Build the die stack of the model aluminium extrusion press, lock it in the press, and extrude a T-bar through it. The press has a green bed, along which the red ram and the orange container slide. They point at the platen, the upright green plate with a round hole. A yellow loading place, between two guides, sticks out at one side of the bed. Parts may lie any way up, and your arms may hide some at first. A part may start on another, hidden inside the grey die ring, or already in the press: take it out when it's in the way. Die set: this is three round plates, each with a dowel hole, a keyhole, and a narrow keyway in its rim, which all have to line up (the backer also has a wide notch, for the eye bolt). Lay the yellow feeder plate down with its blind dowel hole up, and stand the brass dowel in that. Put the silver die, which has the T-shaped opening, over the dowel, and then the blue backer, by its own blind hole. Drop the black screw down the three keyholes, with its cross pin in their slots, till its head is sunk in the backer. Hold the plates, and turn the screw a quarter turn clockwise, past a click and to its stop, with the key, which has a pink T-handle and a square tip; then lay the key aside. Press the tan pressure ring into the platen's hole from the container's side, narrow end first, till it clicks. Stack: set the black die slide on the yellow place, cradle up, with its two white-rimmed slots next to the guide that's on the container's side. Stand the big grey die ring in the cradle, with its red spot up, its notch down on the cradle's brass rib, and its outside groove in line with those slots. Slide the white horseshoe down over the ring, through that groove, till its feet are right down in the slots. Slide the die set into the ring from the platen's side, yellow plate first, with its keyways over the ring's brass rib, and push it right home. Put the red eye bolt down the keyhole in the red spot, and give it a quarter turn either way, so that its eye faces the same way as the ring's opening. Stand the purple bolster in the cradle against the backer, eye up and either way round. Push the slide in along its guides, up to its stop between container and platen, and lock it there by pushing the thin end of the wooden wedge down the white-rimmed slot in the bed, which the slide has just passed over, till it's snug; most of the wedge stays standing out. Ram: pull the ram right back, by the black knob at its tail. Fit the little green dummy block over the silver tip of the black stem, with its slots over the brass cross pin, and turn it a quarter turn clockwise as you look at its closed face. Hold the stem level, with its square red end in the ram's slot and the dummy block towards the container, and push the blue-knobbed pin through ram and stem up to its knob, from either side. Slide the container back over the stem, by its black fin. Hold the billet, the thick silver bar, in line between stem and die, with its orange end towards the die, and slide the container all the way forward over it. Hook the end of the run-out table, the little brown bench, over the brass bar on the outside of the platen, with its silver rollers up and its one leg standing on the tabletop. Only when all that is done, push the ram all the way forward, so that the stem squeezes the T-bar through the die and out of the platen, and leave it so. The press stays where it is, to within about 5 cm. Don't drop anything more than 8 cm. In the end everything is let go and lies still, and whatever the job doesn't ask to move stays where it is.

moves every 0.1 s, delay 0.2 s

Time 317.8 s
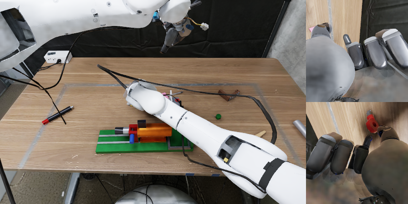C548 R484654386549585522540501408020e549588287 L510585395442576530547502588032e432531317

R505503500500501499479
R504503500
R504503500
R503503500
R503502499
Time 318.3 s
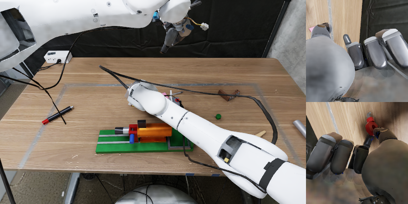C548 R486655387549584522539501408006e549588287 L510585395442576530547502588032e432531317

R503502499
R502502499
R502502499
R502502499
R502502499
R501502499
R501502499
R501494499
R501487499
R496473497499500503496
R492463495499501505496
R488456489497502510496
R485454481495503514496
R489453480493506519496
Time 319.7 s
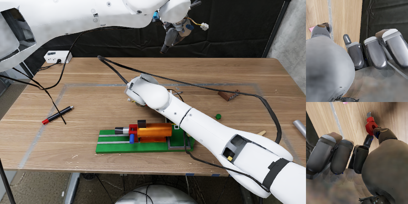C548 R485646383547587517537498407006e552589286 L510585395442576530547502588032e432531317

R492454479492508523496
R503455481492510527496
R510455482491511531496
R527458488493512531496e530517472
R539461494495513531496e534516468
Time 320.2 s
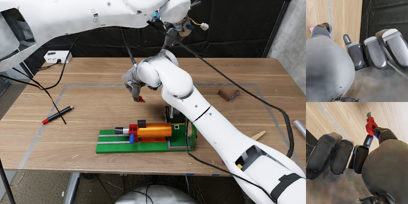C548 R481625371511599500527497404006e558594280 L510585395442576530547502588032e432531317

R552468500497513527496
R558474502499513525496
R558486504501511520496
R557496505501509516496
R551509508501507512496
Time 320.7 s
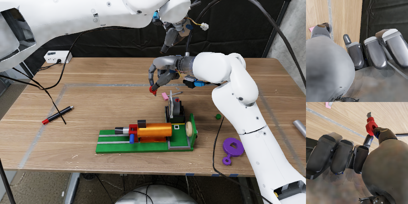C548 R500607369461592496510500400006e571601264 L510585395442576530547502588032e432531317

R547518511502506509496e520501479
R533524508501504505496e516499485
R522525505500503501496
R508513502
R504503501
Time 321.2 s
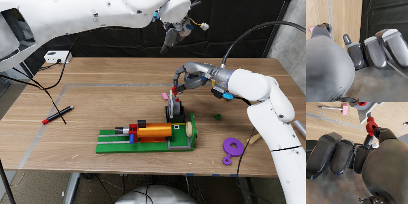C548 R520614371446584502501503400006e578603252 L510585395442576530547502588032e432531317

R501496502
R501496502
R501496502
R501496502
R500496502
R500497501
R500498501
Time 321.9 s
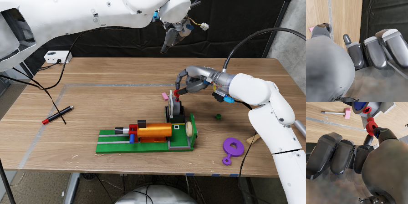C548 R521616372445584502500502400006e579603251 L510585395442576530547502588032e432531317

hold
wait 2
R501501500501501501496
R502502499501501502496
R503505497500502502496
R503506498501502503496
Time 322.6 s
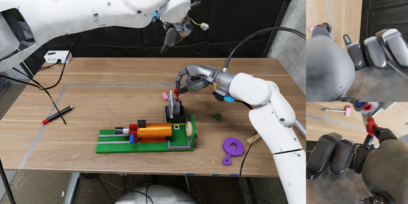C548 R522615372445583504499504400006e579603251 L510585395442576530547502588032e432531317

R501504498
R500503498
hold
hold
hold
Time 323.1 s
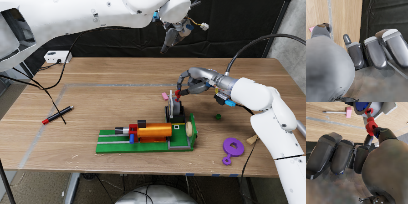C548 R523617371443582506497505400006e579604248 L510585395442576530547502588032e432531317

hold
R499501500501501502496
R500501500501502502496
R500503499501502502496
hold
R500502499
R500503500
R500503500
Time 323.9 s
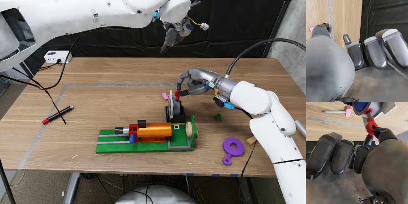C548 R523617371441580508495506400006e578605246 L510585395442576530547502588032e432531317

R500504500
R500504500
R500505500
R500505500
R500506500
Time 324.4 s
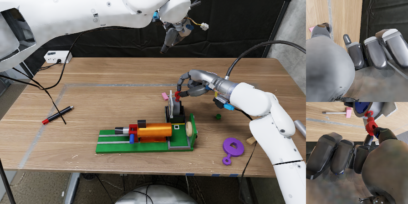C548 R523619371441580508495507400006e578605246 L510585395442576530547502588032e432531317

R500507500
R499506500
R499505500
R499503500
R500502500
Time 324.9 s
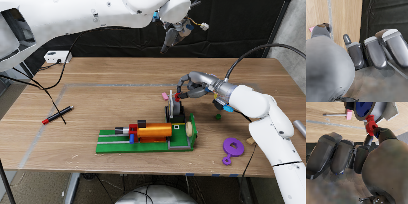C548 R523621371441580508495507400006e578605246 L510585395442576530547502588032e432531317

hold
hold
hold
hold
R499501500500492494508
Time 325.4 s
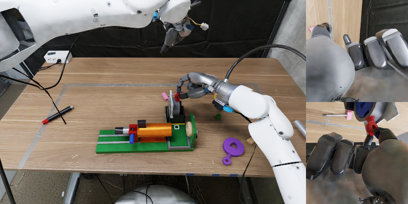C548 R523621371441580509495507400006e578604246 L510585395442576530547502588032e432531317

R499502500500484488500
R500502501502481484500
R502503502503481483500
R503503502504481482500
R504504502504482482500
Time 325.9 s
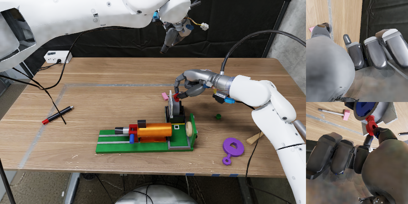C548 R521621371452588499517508402006e583600256 L510585395442576530547502588032e432531317

R504504502505482483500
R505504501506481483500
R505505501508481483500
R505505501509482484500
R505505501509482485500
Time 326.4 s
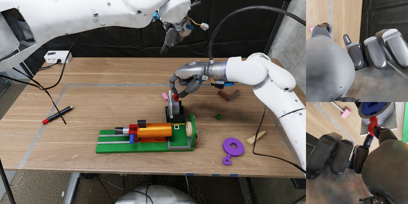C548 R521621371478597497550509414006e589590272 L510585395442576530547502588032e432531317

R505506500510482486500
R506506501511482487500
R506506500511482487500
R506507500512482488500
R506507500513482489500e511479512
